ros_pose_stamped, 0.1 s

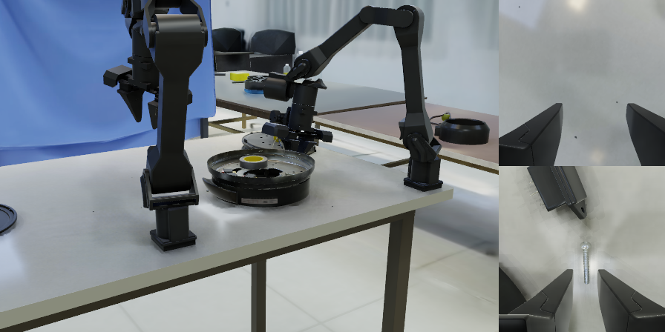R 241 -113 31, -3 21 -98, 3 -98 -21, 15. L 222 269 177, 28 -4 -96, -85 -48 -22, 40. Camera -805 625 385, 83 -48 -28, -50 -86 0
right_pose: {position: {x: 0.2413, y: -0.1126, z: 0.0305}, orientation: {x: -0.994, y: -0.019, z: 0.014, w: 0.105}}
right_gripper: {position: 0.0149}
left_pose: {position: {x: 0.2225, y: 0.2694, z: 0.1775}, orientation: {x: -0.850, y: 0.507, z: -0.131, w: 0.054}}
left_gripper: {position: 0.0399}

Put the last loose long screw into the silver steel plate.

right_pose: {position: {x: 0.2420, y: -0.1117, z: 0.0257}, orientation: {x: -0.994, y: -0.016, z: 0.016, w: 0.107}}
right_gripper: {position: 0.0147}
left_pose: {position: {x: 0.2224, y: 0.2696, z: 0.1774}, orientation: {x: -0.850, y: 0.508, z: -0.130, w: 0.054}}
left_gripper: {position: 0.0397}
